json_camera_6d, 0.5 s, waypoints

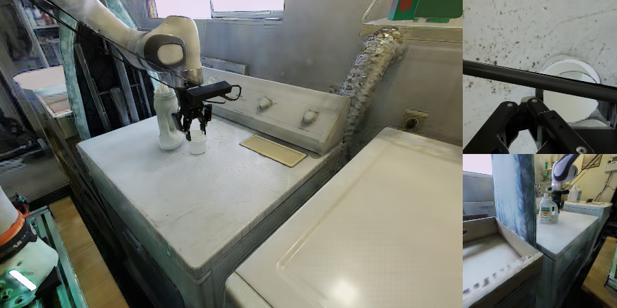R -119 -63 796, 5 86 50, -73 37 -58, 57. Camera 424, -5 -84 -53
{"arm": {"position": [-0.119, -0.063, 0.796], "rotation": [0.686, 0.335, -0.646, -0.726, 0.375, -0.576], "gripper": 0.057}}

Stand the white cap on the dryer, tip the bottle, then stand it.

{"arm": {"position": [-0.119, -0.063, 0.796], "rotation": [0.687, 0.337, -0.644, -0.725, 0.373, -0.578], "gripper": 0.088}}
